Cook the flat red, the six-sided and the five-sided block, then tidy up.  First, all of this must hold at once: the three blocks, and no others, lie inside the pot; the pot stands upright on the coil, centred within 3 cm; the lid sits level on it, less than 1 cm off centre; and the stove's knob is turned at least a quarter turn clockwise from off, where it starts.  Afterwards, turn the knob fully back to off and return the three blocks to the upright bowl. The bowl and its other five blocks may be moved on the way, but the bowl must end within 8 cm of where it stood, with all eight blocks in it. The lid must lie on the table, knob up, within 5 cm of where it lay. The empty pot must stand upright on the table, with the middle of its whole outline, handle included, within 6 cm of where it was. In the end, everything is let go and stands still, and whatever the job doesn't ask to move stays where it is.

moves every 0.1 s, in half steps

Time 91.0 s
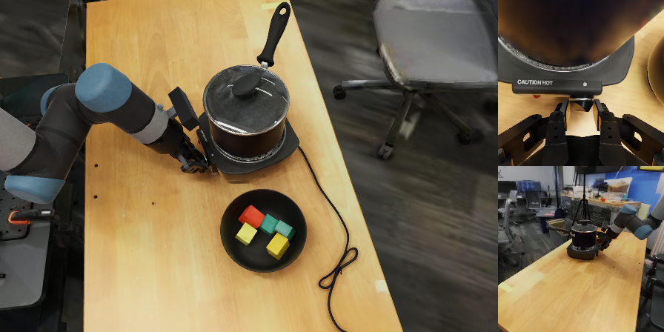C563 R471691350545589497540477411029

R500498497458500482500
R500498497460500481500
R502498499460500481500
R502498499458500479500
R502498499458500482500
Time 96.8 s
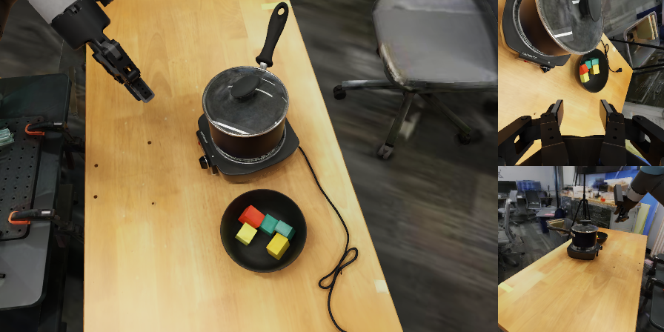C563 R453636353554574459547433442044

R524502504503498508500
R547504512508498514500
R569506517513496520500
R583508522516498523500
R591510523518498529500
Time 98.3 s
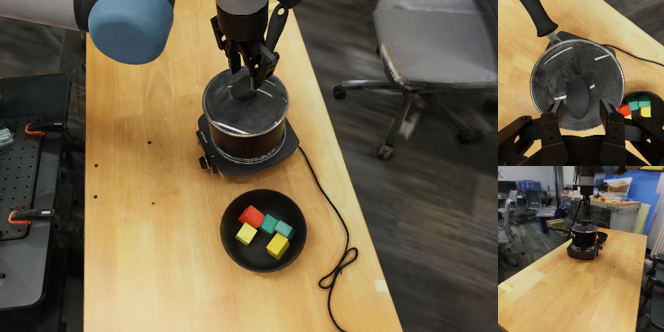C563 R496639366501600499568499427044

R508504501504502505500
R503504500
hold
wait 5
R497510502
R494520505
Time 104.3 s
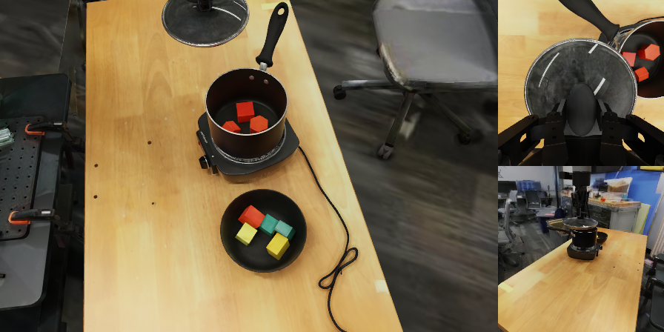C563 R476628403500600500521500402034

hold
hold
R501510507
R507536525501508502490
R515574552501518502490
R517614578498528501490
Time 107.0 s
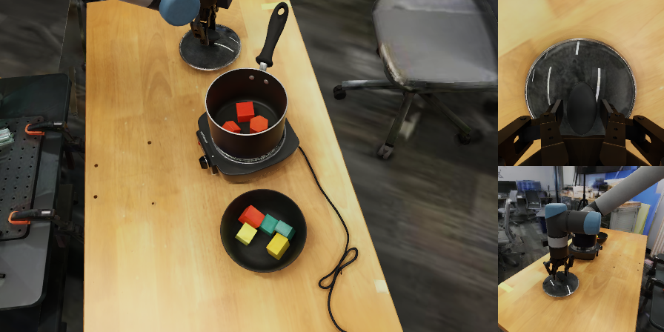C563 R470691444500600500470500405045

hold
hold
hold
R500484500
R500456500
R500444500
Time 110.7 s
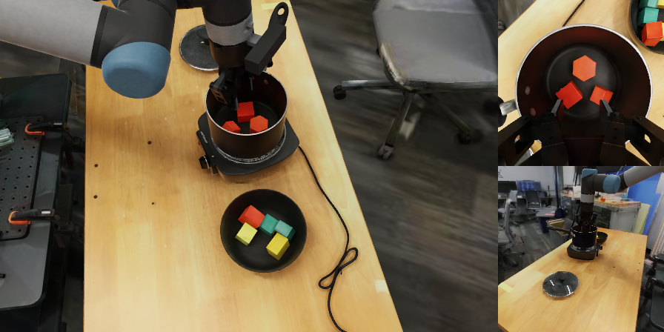C563 R496661368508600496448500415044

R566566448498514497500
R519518485
hold
hold
hold
R503514500
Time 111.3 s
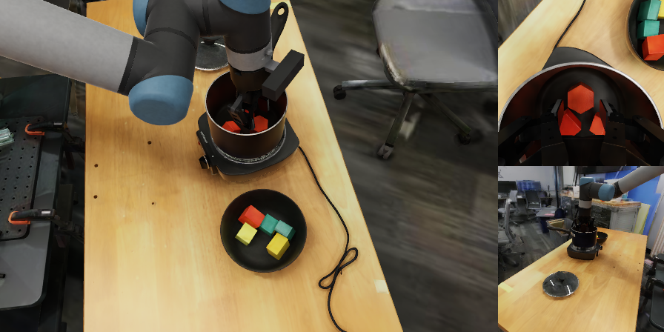C563 R501666363508599494444500417044

R504540499
R504550499
R502534499
R500512500
hold
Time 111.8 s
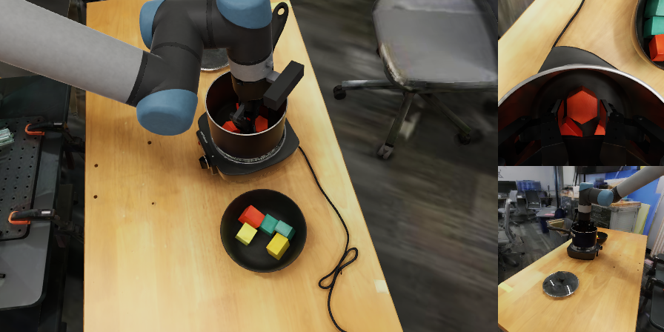C563 R502673363509599494444500417044

hold
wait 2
R499502498500500500460
R499500498500500500460
R500500500500500500460
R498496501500500500466
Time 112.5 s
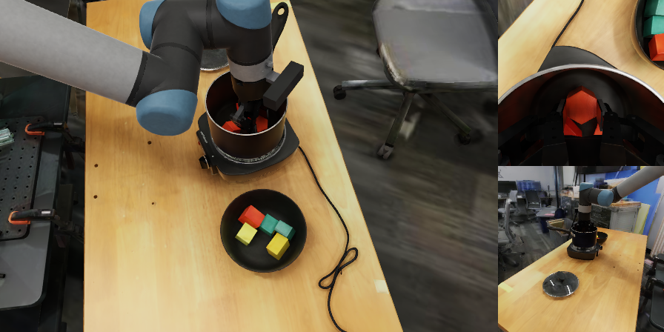C563 R502673363508599494444500417034

R500498500500500500466
R500496500500500500466
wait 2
R499474496497498500490
R493416485493494501490
R482346471486490501490
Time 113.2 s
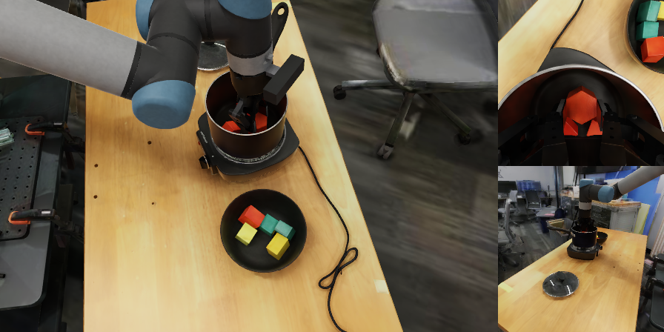C563 R501665362508599492446497416034

R469300463481488502490
R460302465482490503490
R464354477487492503490
R480426490493496501490
R493476498
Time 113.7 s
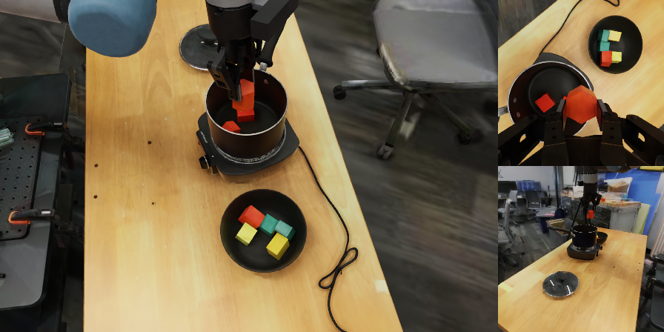C563 R494634356506598482451487414034

R501492502
R501494502
R500494503
R500496503
hold
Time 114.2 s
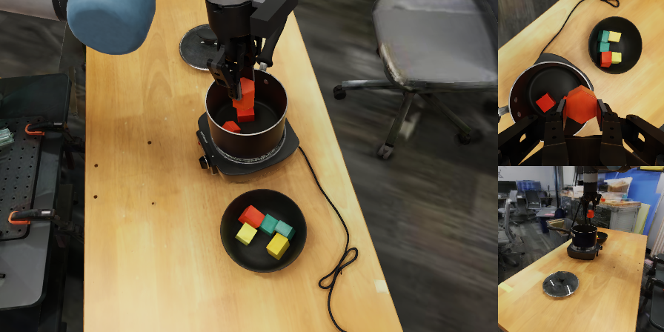C563 R494633356507598481451487414034

hold
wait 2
R510520477498498501490
R531572415488492504490
R551640337475484510490
R546690279465480517490
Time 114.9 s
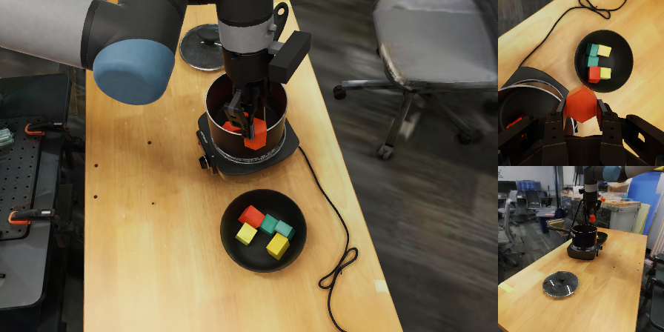C563 R500648337505596472458477412034

R525634346475486514490
R503632351478488517490
R490626356479488519490
R484626355480490520490
R487560431490496510490
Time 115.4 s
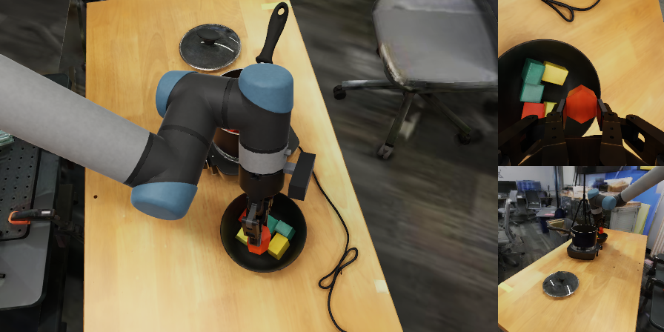C563 R501676304496590456471457415034

R495520481
R498508497
R498508497
R498508497
R498508497
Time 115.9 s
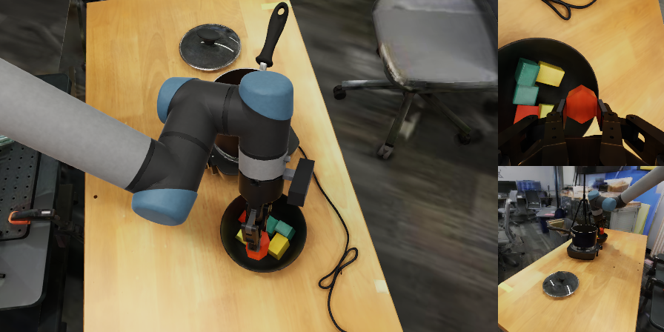C563 R501677303496589455471456415034

R499506498
hold
hold
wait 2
R502526499
R502576499
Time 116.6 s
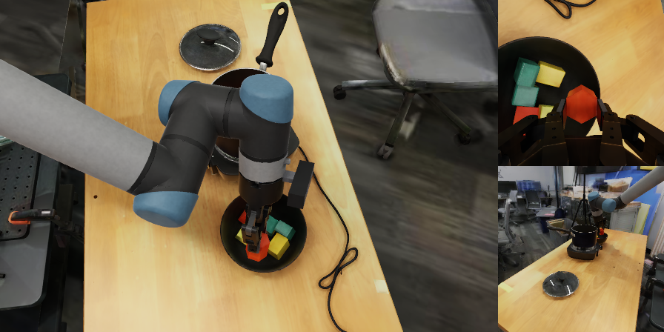C563 R501681303496589455471456415034

R499594498
R499562498
R499518498
hold
hold
hold
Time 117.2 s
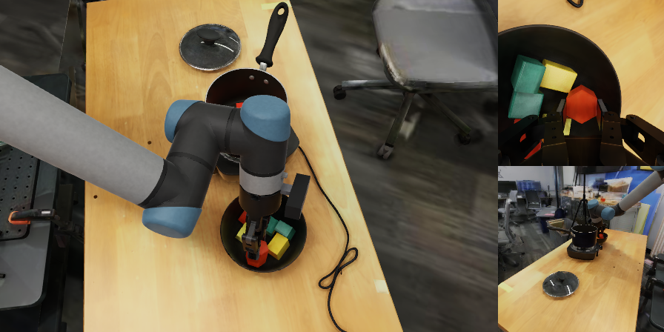C563 R501691303496589455471456415034

R500500500500500500514
R500500500500500500510
R500500500500500500510
R500500500500500500505
hold
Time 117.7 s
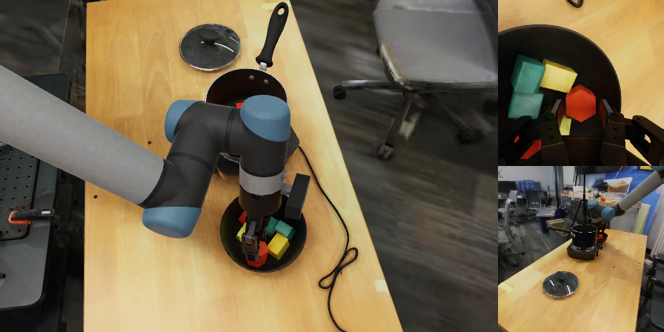C563 R501691303496589455471456415044

hold
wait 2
R501478512
R503438530
R505420539
R505444526
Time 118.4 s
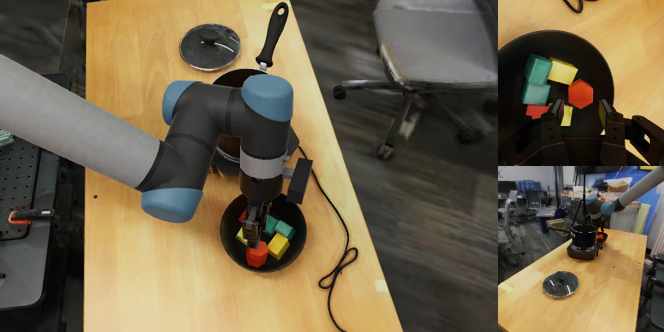C563 R501682307495589455471456415044

R503478510
R502492503
R502492503
R502492503
R502492503
R501494502
R501496502
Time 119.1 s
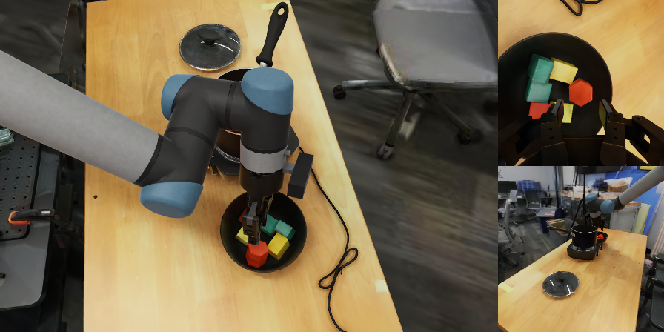C563 R501681308496589455471456415044

hold
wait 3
R502494506501496502500
R508478524505488506500
R518456549510478513500
R524432577515468519500
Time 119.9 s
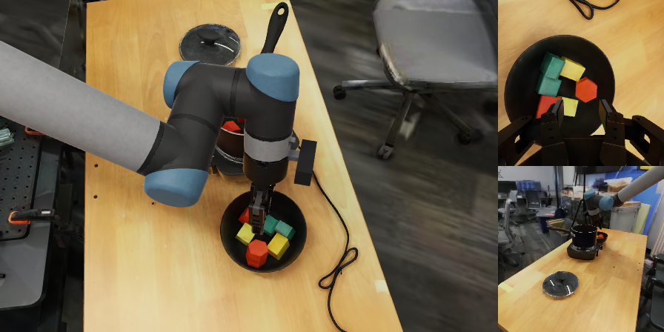C563 R503675314495591458481458411044

R522412597517460525500
R513396611518456527500
R501388618521454527500
R489386620521454527500
R481388613520456525500
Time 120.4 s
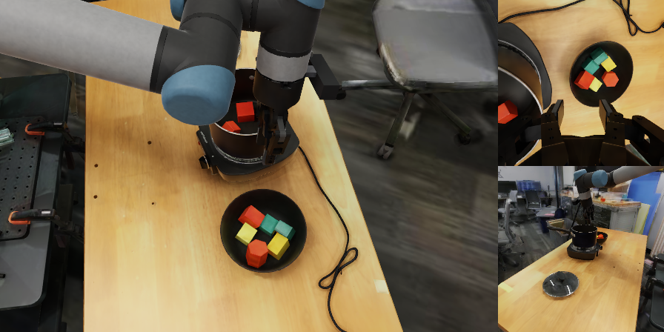C563 R504651339487594469521472406044

R476400597516462521500
R476420577514472515500
R481450548510482510500
R492478522504492505500
R499496506
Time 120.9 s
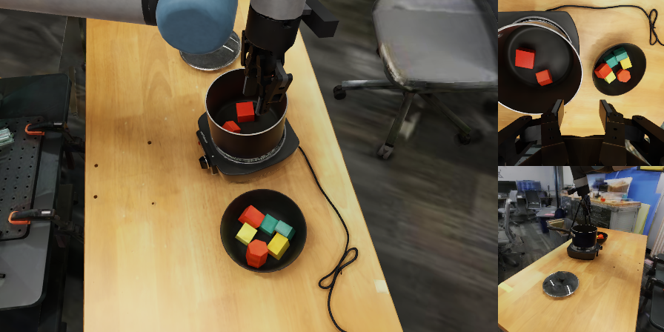C563 R500637352483595474539482410044

hold
hold
hold
R492542516506490505500
R468624553515472516500
R437696582524454527500
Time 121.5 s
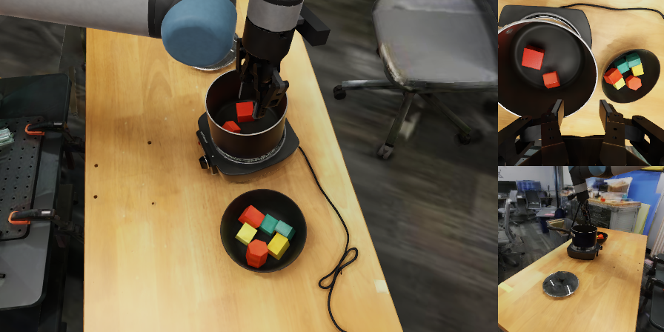C563 R497650357481595477549490414044

R433680577521458524500
R459598539513476513500
R487530513504494505500
R498508501
R498508501
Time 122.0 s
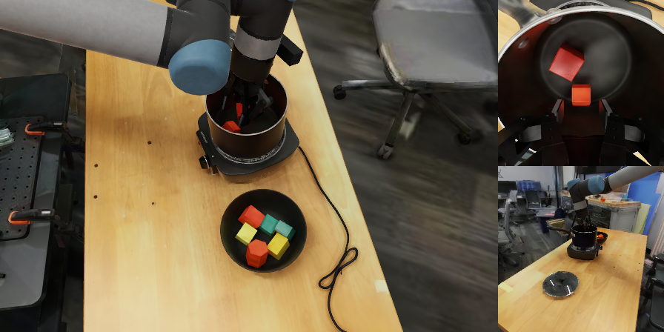C563 R490666365476595481562500421044

R499508498
R499508498
R500506500
hold
hold
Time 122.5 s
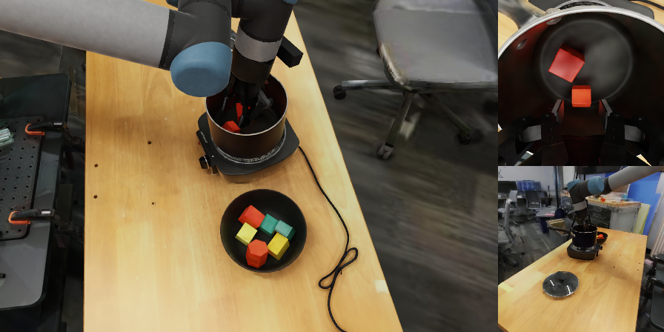C563 R490667365475595481562500421044

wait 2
R495516496
R487546490
R485558487
R491538492
R498512497
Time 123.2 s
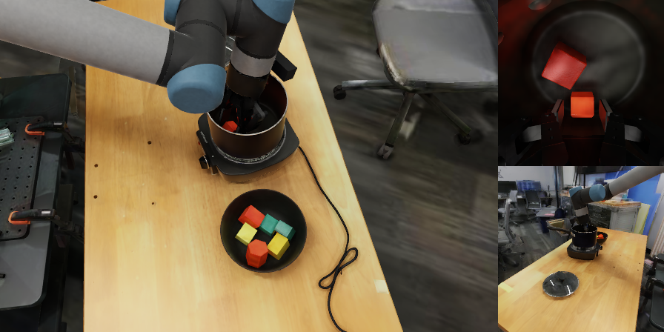C563 R488675363475595481562501421044

hold
hold
hold
R499500498500500500460
R499500498500500500460
R499500498500500500460
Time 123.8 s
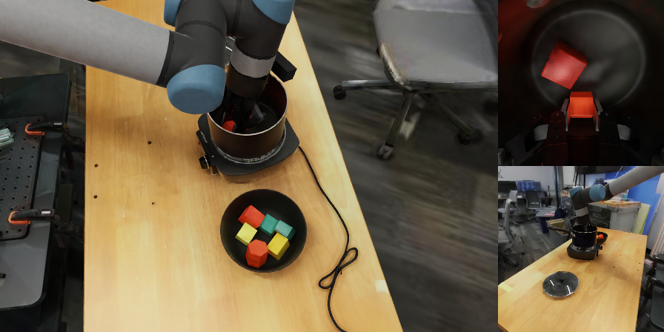C563 R488675363475595481562501421027

R502498499499500498473
R502498499499500498474
R500498500500500500474
hold
hold
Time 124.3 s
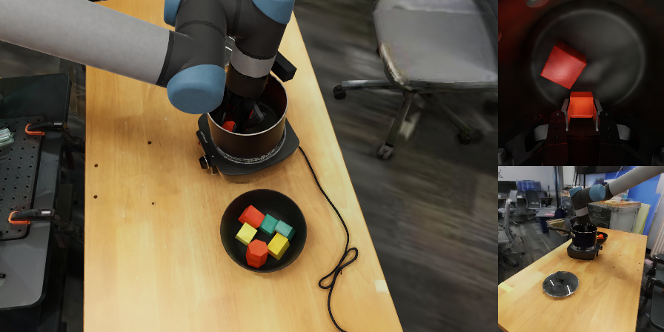C563 R488675363475595481562500421026

hold
hold
R505482496503500498490
R512434486514496492490
R521368471528490484490
R521306458538482473490
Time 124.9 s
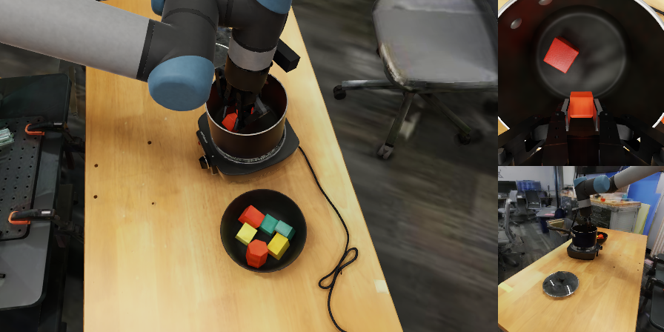C563 R490661360482598491565505424026

R513270452540478467490
R499258453538476461490
R487270460532476460490
R478308469522478463490
R482372481512484476490
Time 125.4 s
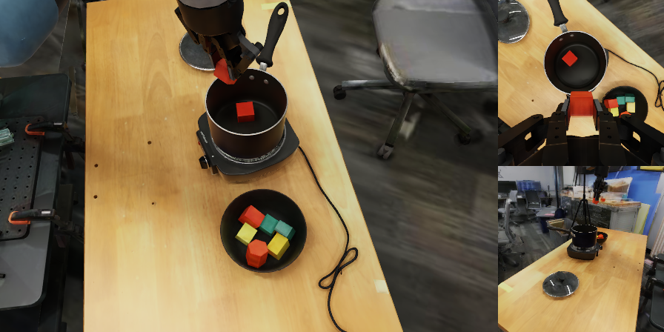C563 R489612351509598515579502438026

R491440492504492489490
R499482498
R500494500
R500494500
hold
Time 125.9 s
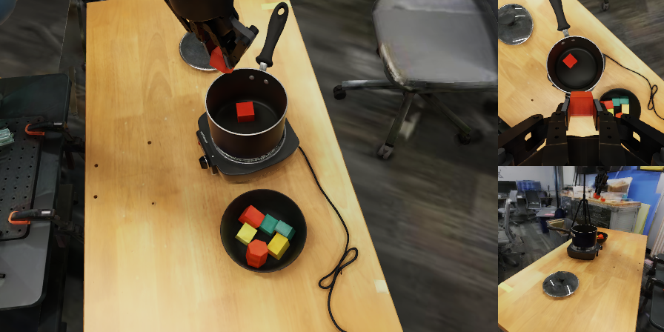C563 R488608350512598516580501440026

hold
hold
R511518491
R542568470
R577638440
R599704416
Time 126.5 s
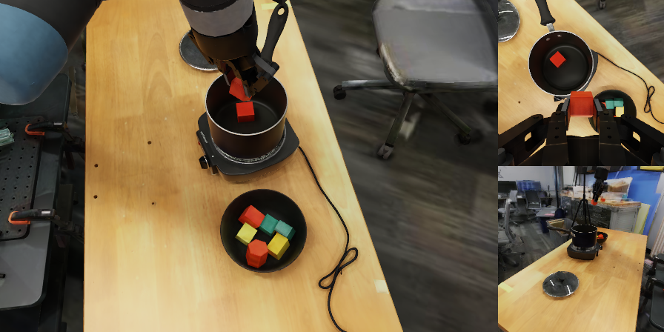C563 R497623343512598516580500440026

R595746404
R576762403
R551750412
R527710431
R511642459
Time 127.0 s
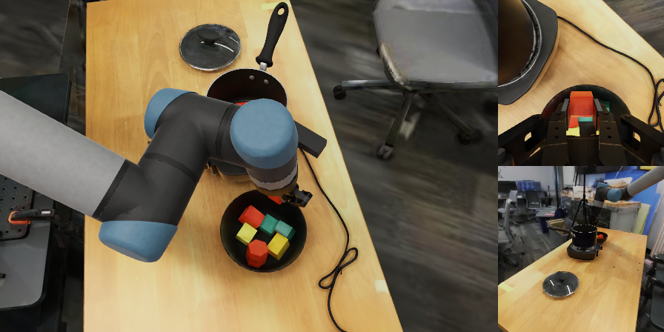C563 R511674324512598516580500440026

R502568483
R498524497
R496510501
R496510501
R498508501
R498508501
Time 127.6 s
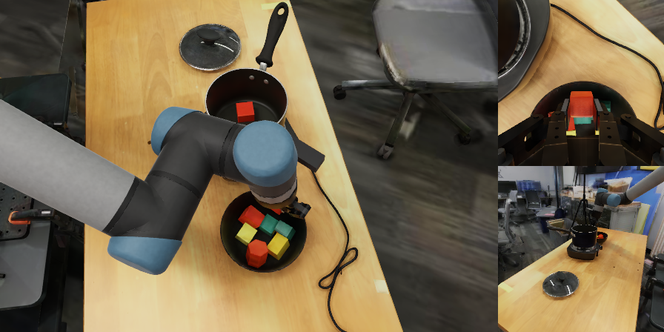C563 R511679322512598516580500440026

R498506501
R498504501
hold
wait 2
R500520500
R501552502
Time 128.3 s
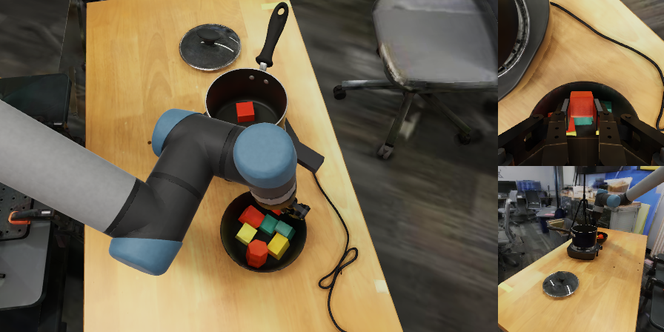C563 R511680322512598517580500440026

R501566502
R501542502
R498514501
hold
hold
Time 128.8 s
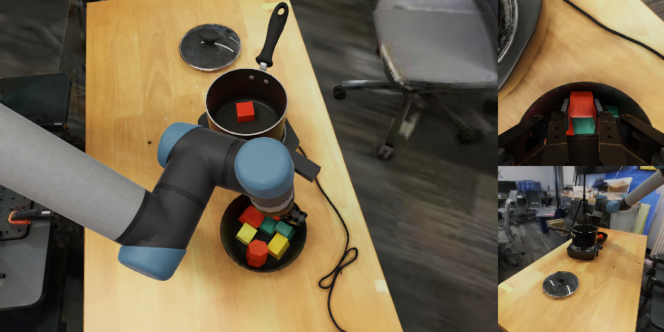C563 R511689322512598517580501440026

hold
R501498502502500499518
R501496502502500499518
R500496500500500500518
R500498497500500500511
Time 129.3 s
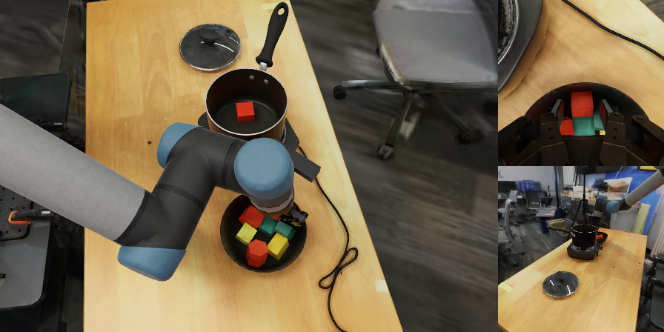C563 R511689323512598517580501440044

hold
hold
hold
hold
R496474505499496498500
R482410522497484500500
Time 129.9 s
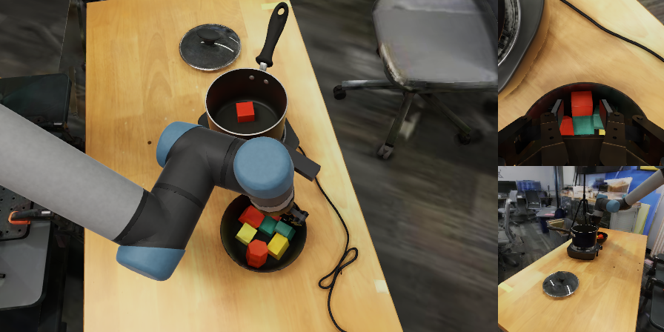C563 R511686323512598517581500441044

R458330543498466501500
R429274562498454501500
R408262571500450500500
R403292570499456498500
R427358549499470498500
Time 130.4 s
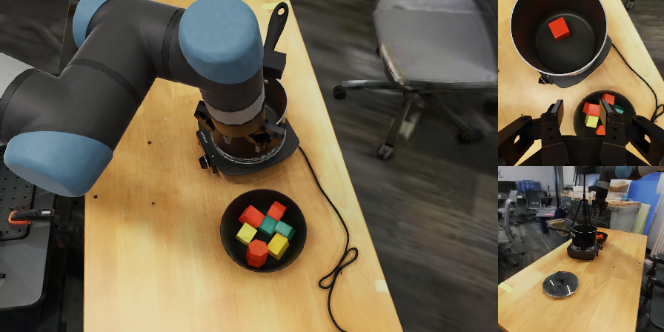C563 R493640336505598519596501471044

R464434525499486498500
R492484506
hold
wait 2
R515544542501486502500
R534640635501456502500
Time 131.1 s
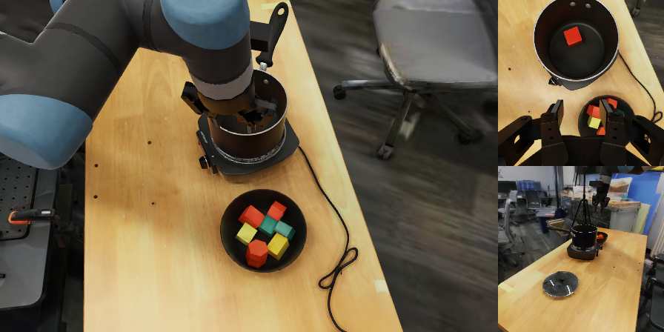C563 R492639343504598520598500480044

R533726722503428500500
R516670667502448499500
R497618616501464502500
R496548544501488502500
R495538532501490502500
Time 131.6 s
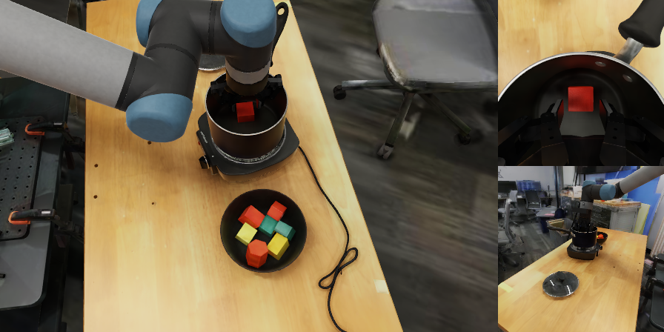C563 R495669373497598521599500513044

R497504500
R497504500
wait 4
R500514503
R499540508
R499552511
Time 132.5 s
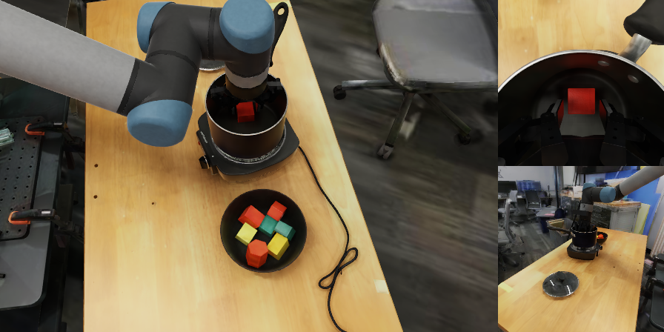C563 R495674374497598521599500513044

R499536508
R500514503
R498504501
R498504501
hold
hold
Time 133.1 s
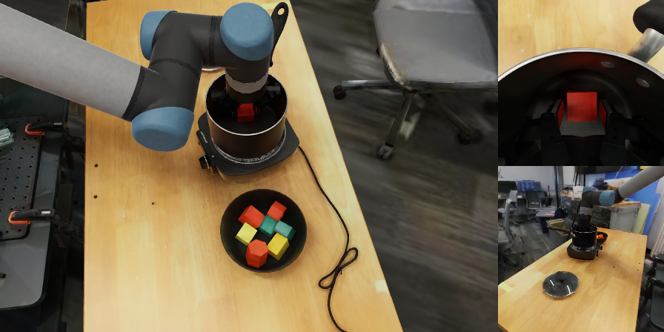C563 R495677374497598521599500513044

hold
R500500500500500500460
R500500500500500500460
R500500500500500500460
R498496501500500500466
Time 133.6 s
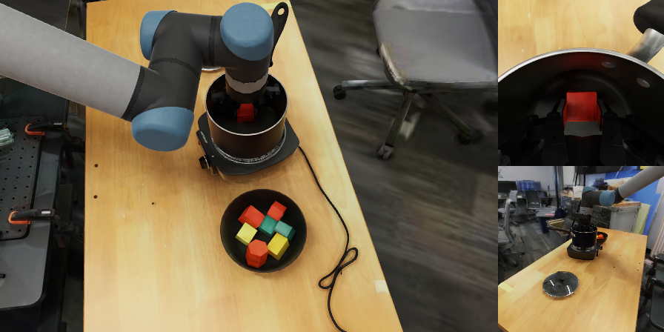C563 R495677374497598521599500513034

R500496500500498500466
R500496500500498500466
hold
hold
hold
R500484490
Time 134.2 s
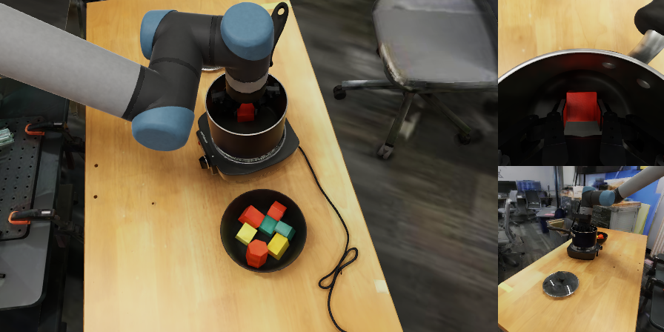C563 R495676374497598521599500514034

R499444463498498501490
R494388426498494501490
R483338397497490500490
R465308383499486498490
R446302385500486500490
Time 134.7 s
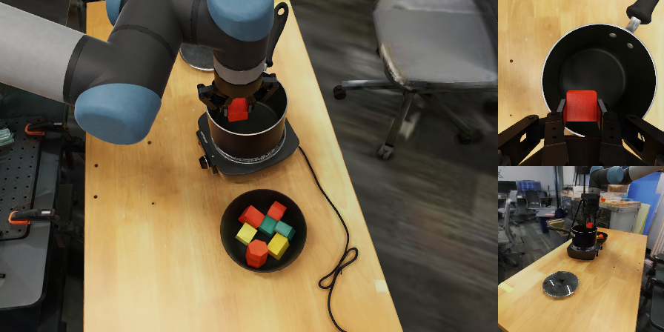C563 R490647356494598520598502520034

R434314399500488500490
R434348422500490500490
R454398450499494498490
R476450476
R494482492
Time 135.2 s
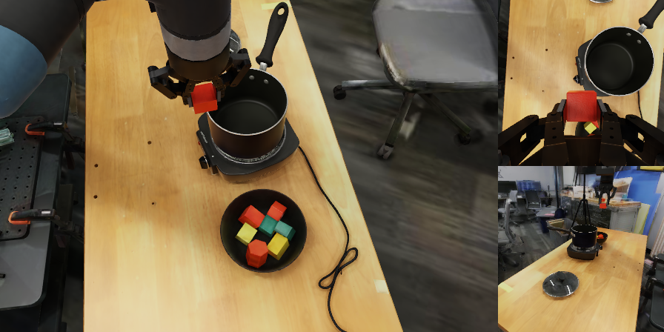C563 R480622343493598520597502526034

R499494496
R499494496
R499496496
R499496498
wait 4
R517532479500496500490
R554616430501486502490
R583724372502476503490
